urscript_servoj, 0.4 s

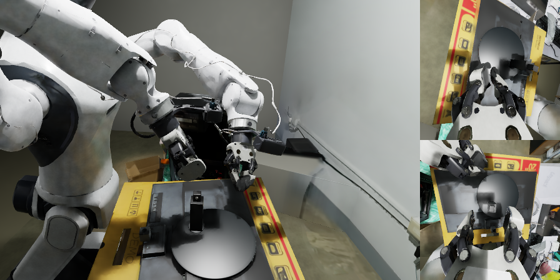R joints -98 64 120 -134 75 43 15, 376 -185 315, 53 -7 -85, 12 -98 16, 66. L joints 153 96 -132 -57 -55 -34 -29, 482 -154 243, -3 -70 -72, -88 -31 34, 0. Camera 430 -667 639, -4 89 -45, 100 5 0
servoj([-1.7177, 1.1166, 2.0948, -2.3409, 1.3048, 0.7478, 0.2606]) # right
rq_move(116) # right
servoj([2.6711, 1.6809, -2.2988, -0.9897, -0.9560, -0.5967, -0.5071]) # left
rq_move(255) # left

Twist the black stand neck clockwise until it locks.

halt
